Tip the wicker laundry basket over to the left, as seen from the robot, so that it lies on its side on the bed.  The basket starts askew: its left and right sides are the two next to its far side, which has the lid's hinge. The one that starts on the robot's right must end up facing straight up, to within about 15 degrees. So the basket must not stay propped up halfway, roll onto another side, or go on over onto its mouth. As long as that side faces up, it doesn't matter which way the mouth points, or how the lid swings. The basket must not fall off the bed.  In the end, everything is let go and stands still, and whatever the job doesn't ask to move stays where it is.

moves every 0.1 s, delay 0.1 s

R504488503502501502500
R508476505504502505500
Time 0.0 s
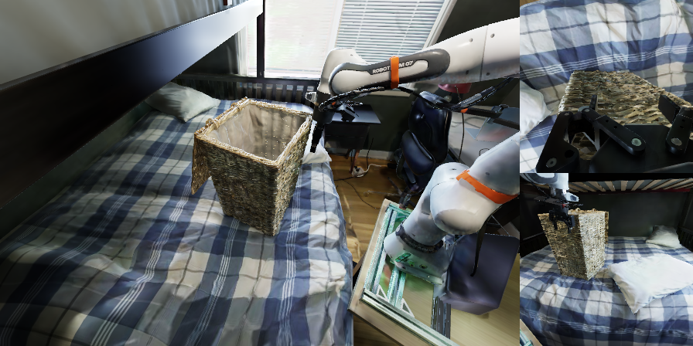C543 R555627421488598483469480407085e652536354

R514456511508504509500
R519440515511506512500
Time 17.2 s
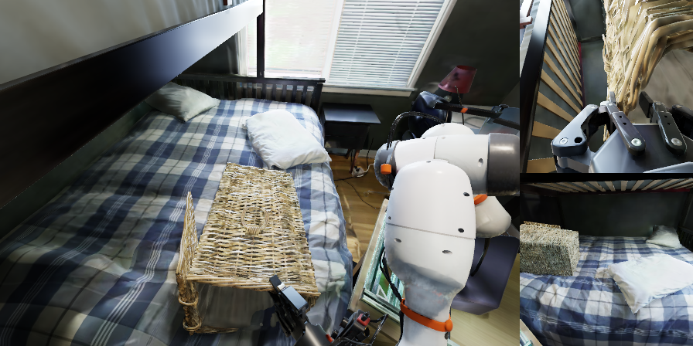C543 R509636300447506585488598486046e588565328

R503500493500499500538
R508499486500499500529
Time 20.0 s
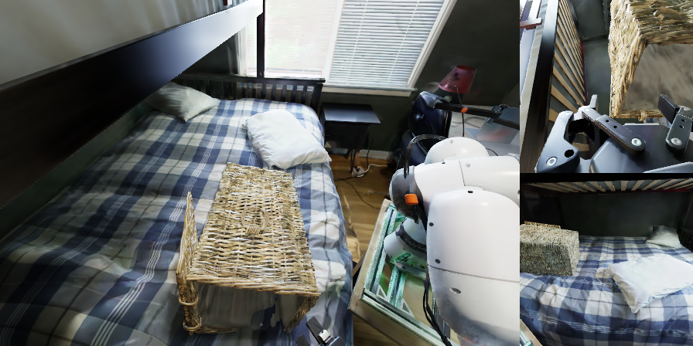C543 R523629278446506584488598486084e593569315

hold
hold
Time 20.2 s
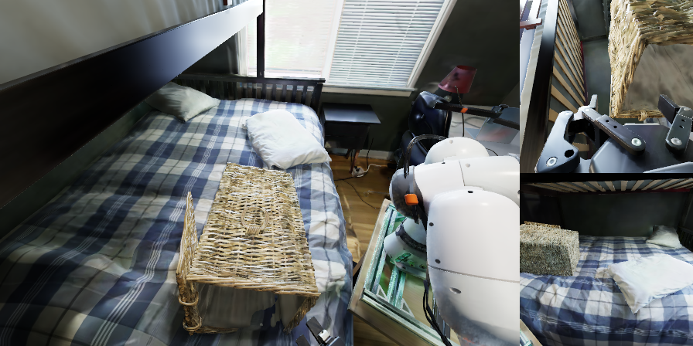C543 R523629278446506584488598486084e593569315

hold
hold
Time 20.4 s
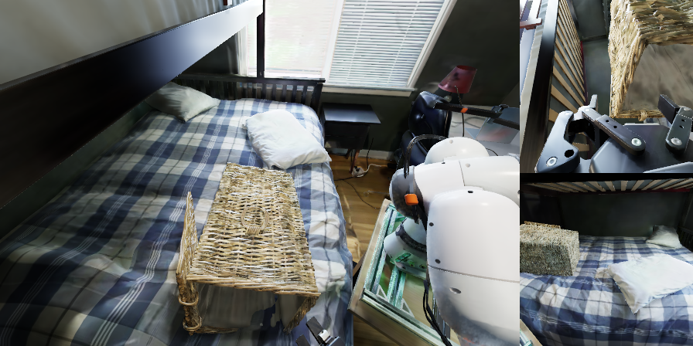C543 R523629278446506584488598486084e593569315

hold
hold
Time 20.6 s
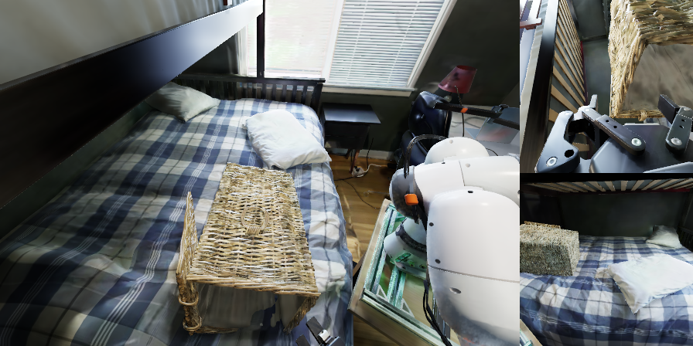C543 R523629278446506584488598486084e593569315

done
